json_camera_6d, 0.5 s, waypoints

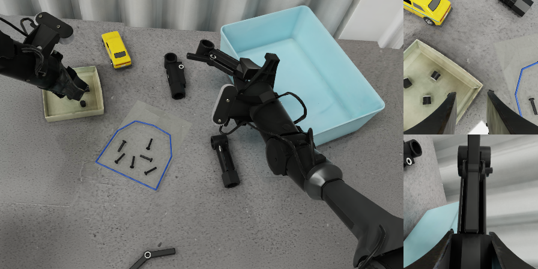R 80 -122 746, -27 -71 65, 31 -71 -64, 30. L -243 -99 732, 35 14 93, 77 52 -37, 24. Camera 714, 11 -50 -86
{"right": {"position": [0.080, -0.122, 0.746], "rotation": [-0.912, -0.031, -0.408, 0.309, -0.707, -0.636], "gripper": 0.030}, "left": {"position": [-0.243, -0.099, 0.732], "rotation": [0.532, -0.843, -0.077, 0.770, 0.519, -0.371], "gripper": 0.024}}

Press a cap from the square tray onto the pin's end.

{"right": {"position": [-0.008, -0.122, 0.706], "rotation": [-0.837, 0.443, -0.321, 0.162, -0.360, -0.919], "gripper": 0.000}, "left": {"position": [-0.289, -0.091, 0.797], "rotation": [0.603, -0.798, -0.010, 0.772, 0.587, -0.246], "gripper": 0.024}}
